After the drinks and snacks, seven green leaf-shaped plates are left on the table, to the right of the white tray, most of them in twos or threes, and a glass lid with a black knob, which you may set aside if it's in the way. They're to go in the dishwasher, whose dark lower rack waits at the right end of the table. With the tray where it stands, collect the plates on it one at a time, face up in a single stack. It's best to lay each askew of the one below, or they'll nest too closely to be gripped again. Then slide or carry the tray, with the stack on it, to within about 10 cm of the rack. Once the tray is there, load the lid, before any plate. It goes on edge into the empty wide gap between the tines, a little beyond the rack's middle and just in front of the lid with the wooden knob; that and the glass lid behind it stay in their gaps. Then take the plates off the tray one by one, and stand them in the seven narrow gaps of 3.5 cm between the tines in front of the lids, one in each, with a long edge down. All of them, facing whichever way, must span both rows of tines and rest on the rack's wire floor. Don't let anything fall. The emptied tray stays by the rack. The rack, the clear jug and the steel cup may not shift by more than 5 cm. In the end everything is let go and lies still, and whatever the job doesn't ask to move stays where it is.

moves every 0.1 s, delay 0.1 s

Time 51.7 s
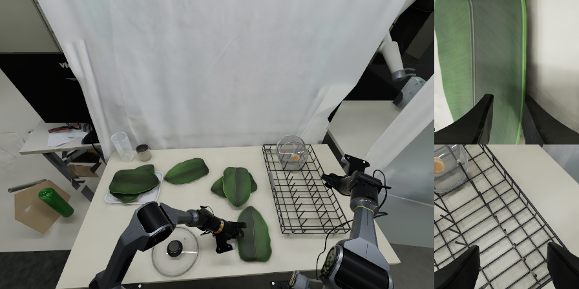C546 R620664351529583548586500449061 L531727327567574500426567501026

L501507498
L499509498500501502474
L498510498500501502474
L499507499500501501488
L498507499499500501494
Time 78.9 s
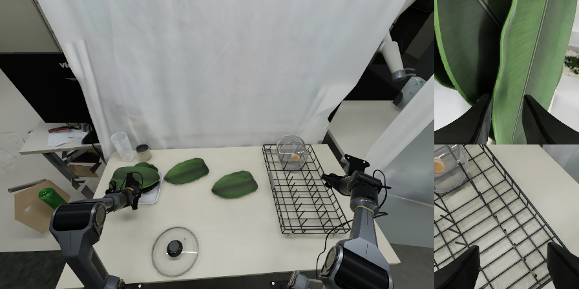C546 R620664352529583548586500449062 L408712376484570570485428568031

L503511498
L503512497
L503513496497502500500
L503512496497502500500
L503510496
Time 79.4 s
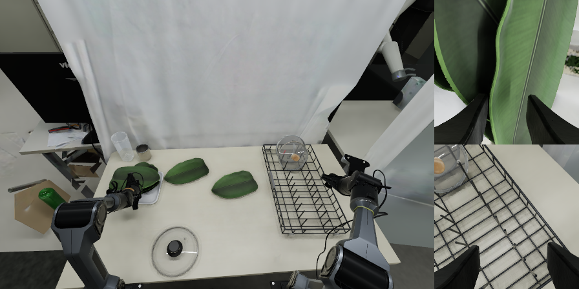C546 R620664352529583548586500449062 L408713377485570570486428568035

L502507497
L501505497
L501505497
L501504497
L501504497
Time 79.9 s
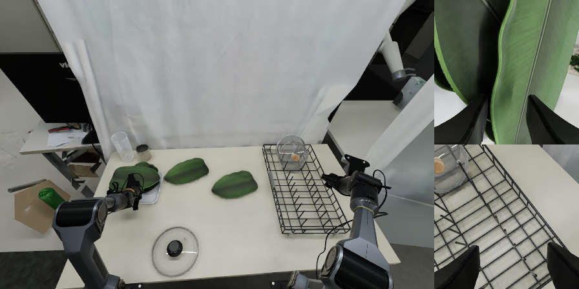C546 R620664352529583548586500449062 L408713377485569570487428568035

L501504497
L501504497
L501504497
L501503497
L501503497
L501503497
L501503497
L501503498
L501503498
L501502498
L501502498
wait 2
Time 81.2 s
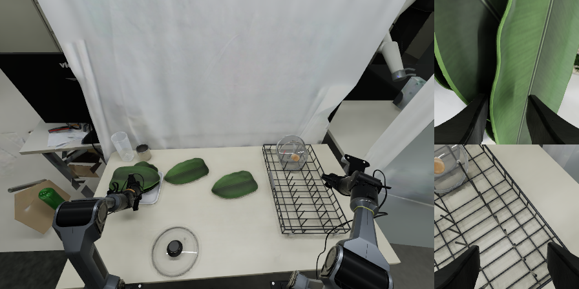C546 R620664352529583548586500449062 L409714376485570570487428569035

hold
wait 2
L501494493
L502488486
L514478476498507503500
L523469471498513505500
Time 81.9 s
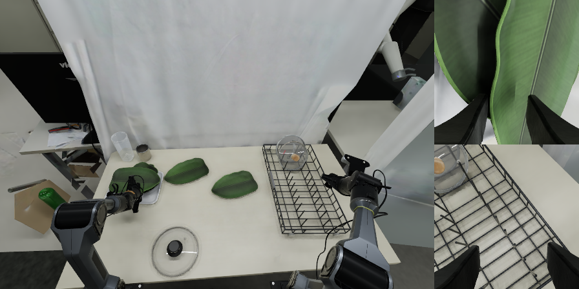C546 R620664352529583548586500449062 L410714372486572568488430571035

L540469478496527510500
L551471488496537515500
L556473499497544519500
L557475506499547521500
L556475511501547522500
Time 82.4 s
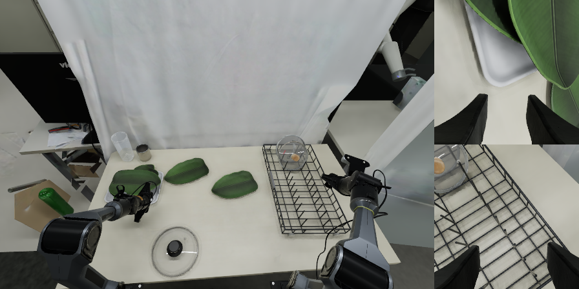C546 R620664352529583548586500449062 L431711359504584554537448577035

L556476513503547522500
L556479513504546522500
L556483512504547522500
L556484513505547522496
L557484513505547522500
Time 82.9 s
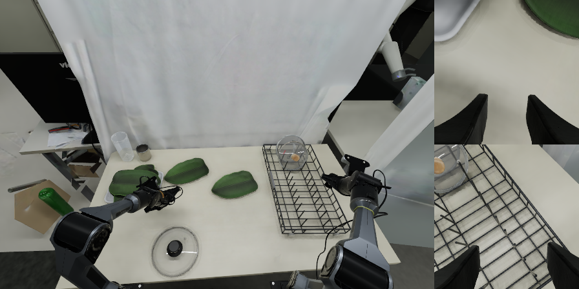C546 R620664352529583548586500449062 L452710358511589544586469540035

L559483514507546523500
L561483513508546523500
L563483514509545523500
L564483514510545523500
L567483514511545523500
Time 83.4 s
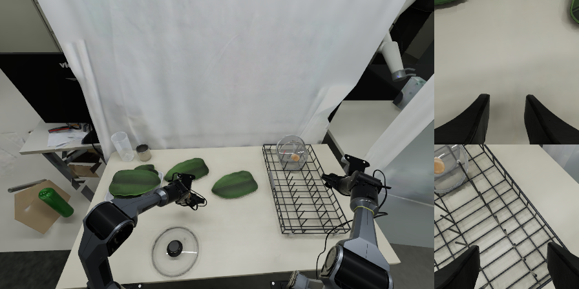C546 R620664352529583548586500449062 L474710359506593536597503476032

L570482514512544523500
L574482514514543524494
L577482514515542524494
L581483515517541525500
L585485516519541525500
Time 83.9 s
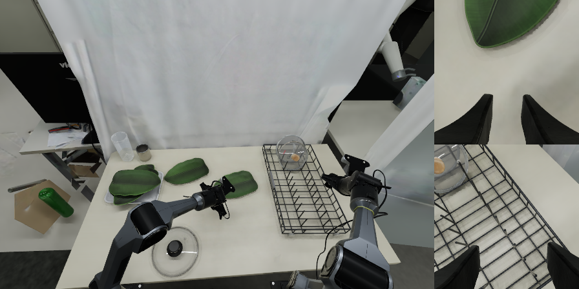C546 R620664352529583548586500449062 L506711361495589546551542425026

L579494519520535521500
L573503523520530517500
L549510526515518509500
L528512527510510502500
L513506525506504497500
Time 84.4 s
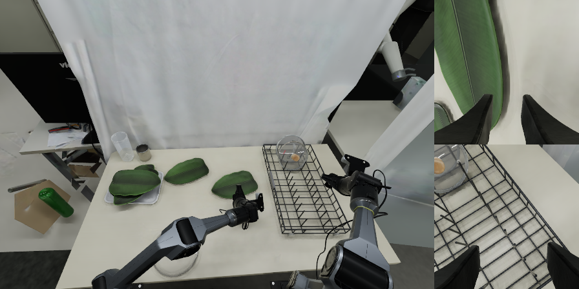C546 R620664352529583548586500449062 L528721365492578562505562422026

L510499523505501494500
L510489521505501493500
L511482518505501492500
L510481515504501492500
L510481514504501492500
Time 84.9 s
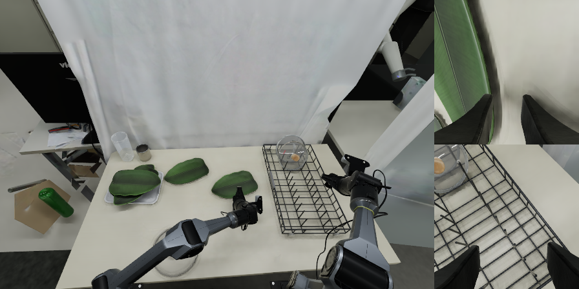C546 R620664352529583548586500449062 L528727368490577563502564423026

L510481514504501493500
L509481513504500493500
L508482511503500494500
L506486508502500495500
L504490504501500497500
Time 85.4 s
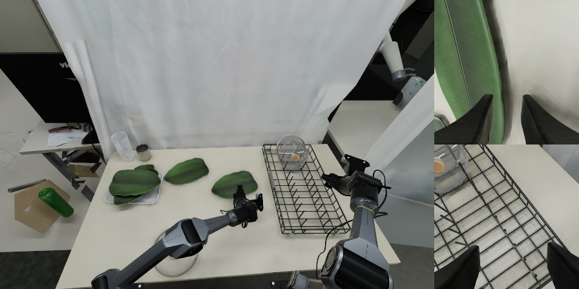C546 R620664352529583548586500449062 L530725371494576565504565424026

L503493502
L502494500
L501496499
hold
hold
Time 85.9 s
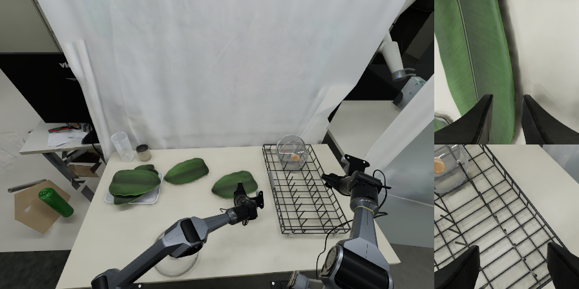C546 R620664352529583548586500449062 L531722372495575566506566425026

L499502498
L500502499
L500501499
hold
L500502499
L500502499
L500502499
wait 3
L500507500
L500512502
L499515504
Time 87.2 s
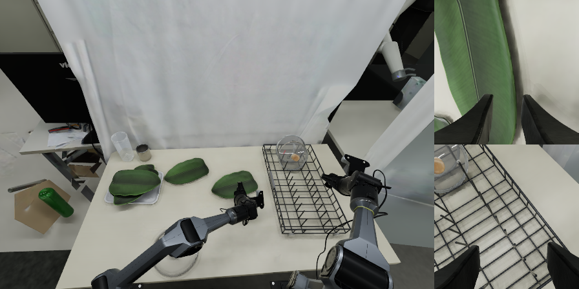C546 R620664352529583548586500449062 L531722372495575566506566425026

L499517505
L499514509
L500509513
L499505515
L498504516
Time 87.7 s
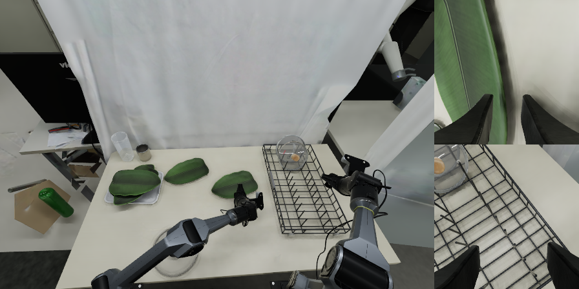C546 R620664352529583548586500449062 L531726373496575566506566425026

L497504514
L496504512
L495506508
L495508506
L496509504500499501473
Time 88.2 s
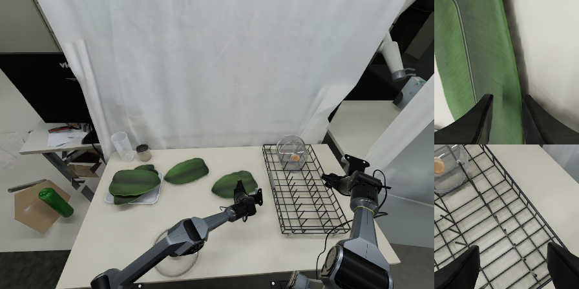C546 R620664352529583548586500449062 L531727378497575566506566425026

L496510504500499501473
L496509503500499501487
L497510501499501503494
L496503500499501503494
L496495500499501503494
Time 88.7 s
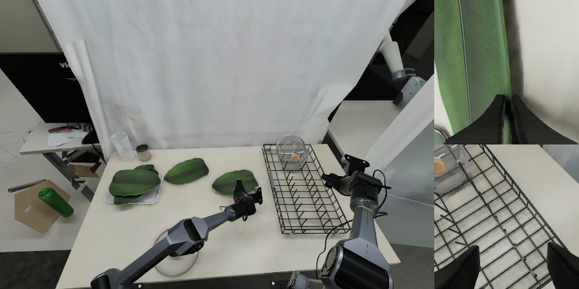C546 R620664352529583548586500449062 L531727379497575567509566426006

L495484503499501503495
L495474506
L495461510501501501495
L495452514502502499495
L492452508
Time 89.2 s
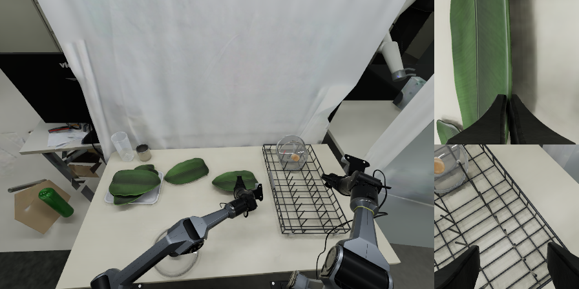C546 R620664352529583548586500449062 L531719380496575566507566425003

L490451502
L487454496
L486458493501500501498
L491470496
L496481499
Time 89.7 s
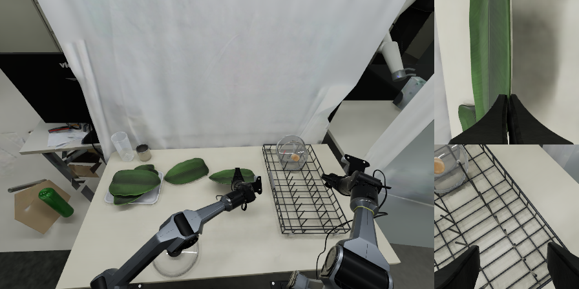C546 R620664352529583548586500449062 L526703379496576565506565425002

L499489500
L500492500
L501491501
L501490502
L501491501
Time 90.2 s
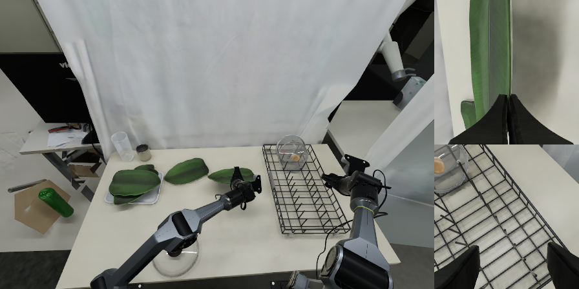C546 R620664352529583548586500449062 L525702379496576565506565424002

L501492501
L501495501
L500499501
L500500501
hold
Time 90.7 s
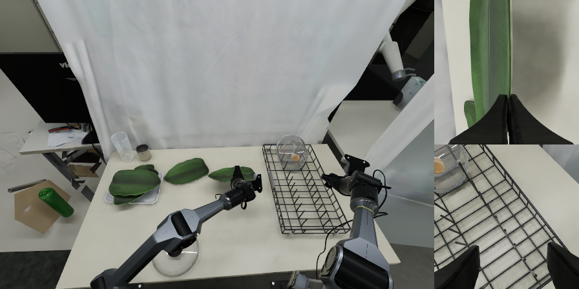C546 R620664352529583548586500449062 L526700379497575566506566425002

hold
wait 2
L487499501498497501498
L473497501497494502498
L449493502495489503498
L432490503494484503498
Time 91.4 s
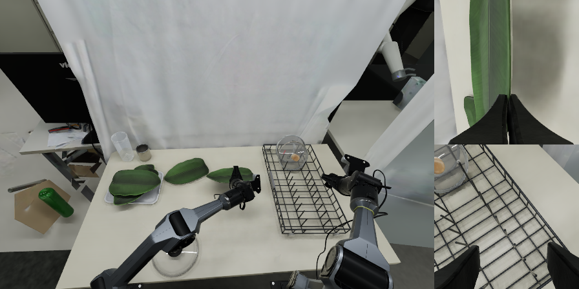C546 R620664352529583548586500449062 L522700378494576565505565424002

L419488505495481502498
L415487504496480502498
L415489502497480502498
L417489501498480501498
L417489500499479501498
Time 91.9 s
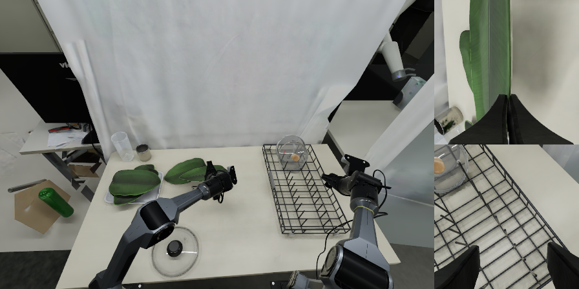C546 R620664352529583548586500449062 L488693377474579555522561424002

L416489500500479501498
L416489500501478501498
L416490499502478501498
L416490499503477501498
L416491498504477502498
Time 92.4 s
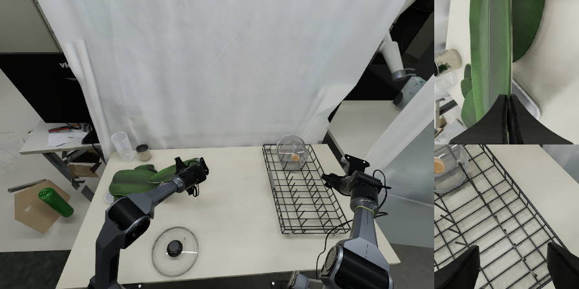C546 R620664352529583548586500449062 L455688376459578547542562434002

L415493498505476502498
L415495499507476502498
L418505502509477501498
L421513505511477500498
L444529506509484499498
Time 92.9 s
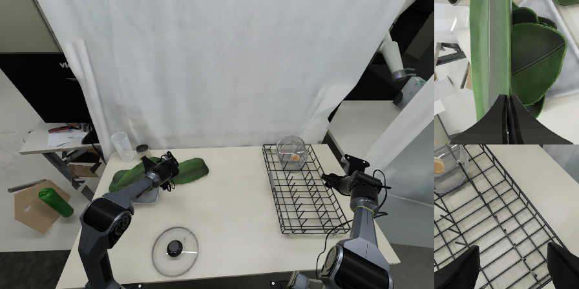C546 R620664352529583548586500449062 L425686376444573540557568454002

L467540506507490499498
L487542503503495499498
L495540500
L496531498
L496525497
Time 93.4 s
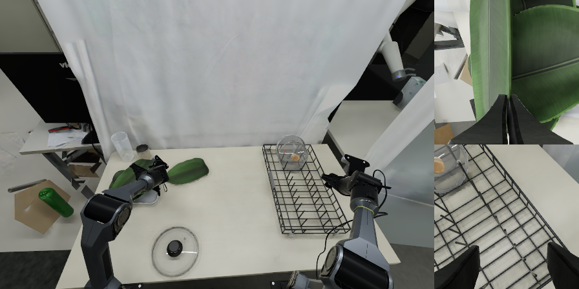C546 R620664352529583548586500449062 L415699378442571540562571466002

L496522496498498501514
L496522496498498501508
L495525495497498501514
L495528495497498500508
L495527494497498500515
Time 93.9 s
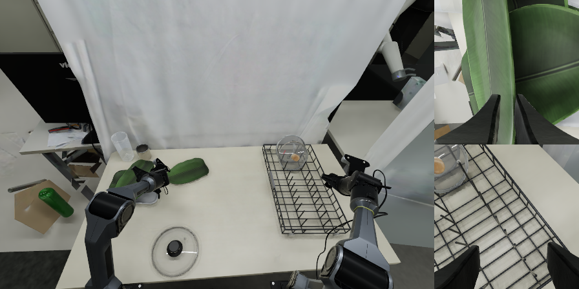C546 R620664352529583548586500449062 L415704379442570541562571467018

L494525494497498501510
L494520494497497501512
L494516494497497501507
L495515493496497500500
L495515493496497500500
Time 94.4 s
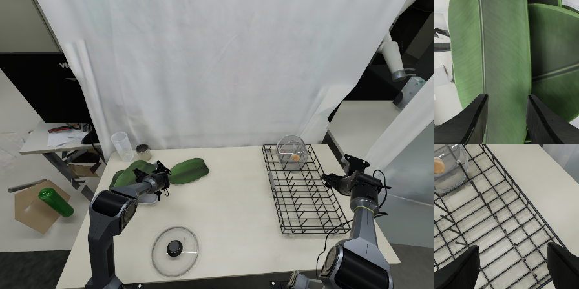C546 R620664352529583548586500449062 L414706379442569542562572467035

L495514493496498500500
L495514493496498500500
L495512493497498500500
L496508495
L498504497
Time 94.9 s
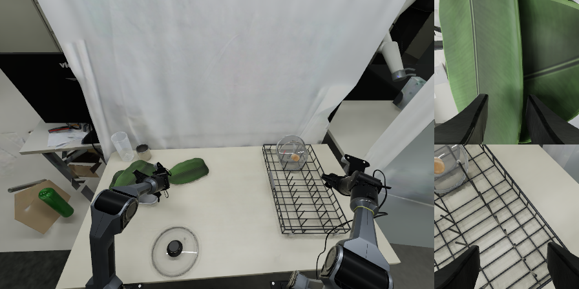C546 R620664352529583548586500449062 L413709378441570539561571465035

L499501498
hold
hold
hold
hold
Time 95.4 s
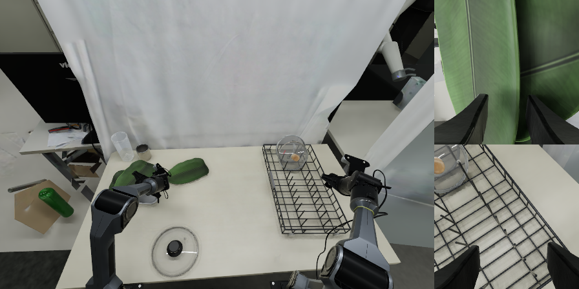C546 R620664352529583548586500449062 L413710377441571539562571466035

hold
L507493496
L513487492
L527477488500502500500
L541468486499504500500
L561473494498513500500
L576479504497519499500
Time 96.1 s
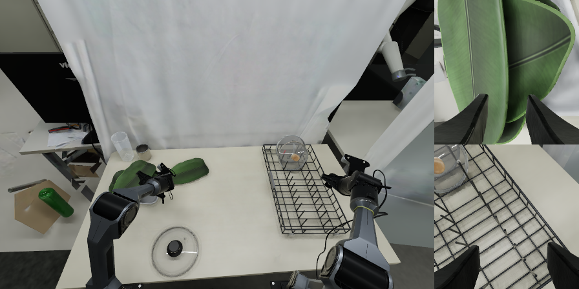C546 R620664352529583548586500449062 L422705374442572539562570464035

L585490516497525499495
L587498521496528499495
L585511525496529501493
L585518527497529501500
L575528530499526501500
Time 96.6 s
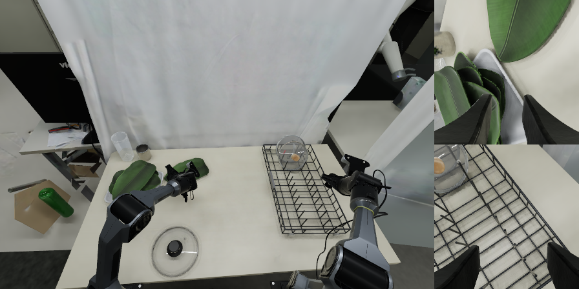C546 R620664352529583548586500449062 L457704383461575554545566440026

L565535531500523500500
L539537526500515500500
L519535523501510501500
L506526517501505501500
L502519515502503501500
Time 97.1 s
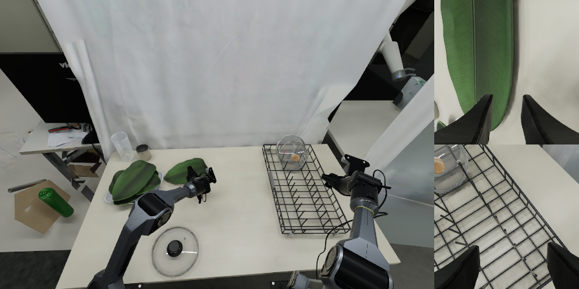C546 R620664352529583548586500449062 L472719391472576558533564431026

L501508512
L502500509
L504496507
L504495506
L504495506
